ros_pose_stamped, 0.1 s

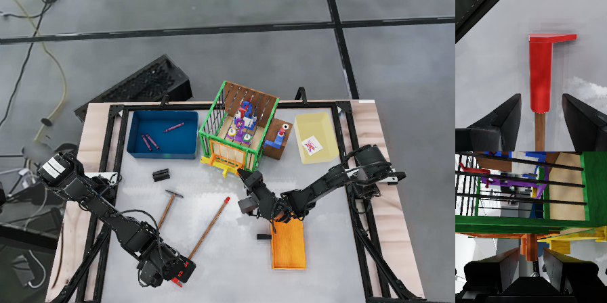R 36 -39 125, 76 63 -15, -7 -16 -98, 34. L -245 167 61, -26 -29 -92, 47 80 -38, 33. Camera -277 -1 1026, 40 1 -92, -1 -100 -1
right_pose: {position: {x: 0.0360, y: -0.0389, z: 0.1248}, orientation: {x: -0.699, y: 0.296, z: -0.302, w: 0.576}}
right_gripper: {position: 0.0337}
left_pose: {position: {x: -0.2450, y: 0.1672, z: 0.0606}, orientation: {x: -0.264, y: -0.944, z: 0.179, w: 0.088}}
left_gripper: {position: 0.0326}

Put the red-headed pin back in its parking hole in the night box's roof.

right_pose: {position: {x: 0.0223, y: -0.0531, z: 0.1273}, orientation: {x: -0.699, y: 0.300, z: -0.302, w: 0.575}}
right_gripper: {position: 0.0344}
left_pose: {position: {x: -0.2450, y: 0.1672, z: 0.0606}, orientation: {x: -0.264, y: -0.944, z: 0.178, w: 0.088}}
left_gripper: {position: 0.0340}
